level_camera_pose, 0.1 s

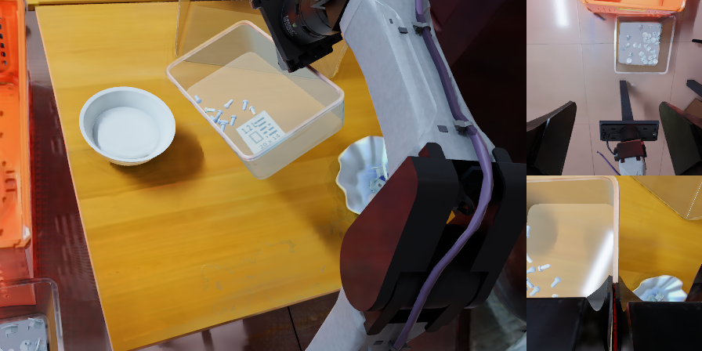R 179 498 517, -12 82 55, 78 -26 56, 3. L -340 394 178, -14 88 45, 95 0 31, 87. Camera 704, 24 81 53, 96 -29 0
R545625379488582555578474556003 L415599294486588545595500531087

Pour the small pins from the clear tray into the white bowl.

R541624377509587549564458564000
